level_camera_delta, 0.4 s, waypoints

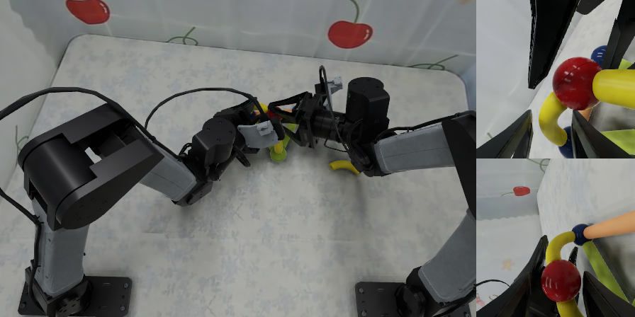R 77 610 367, -86 31 41, 27 95 -15, 52. L 33 627 391, 51 23 83, 45 76 -48, 40. Camera 696, -1 92 40, 100 1 0

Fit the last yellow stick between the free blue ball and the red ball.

R543466487506501497501 L478464464494500484501
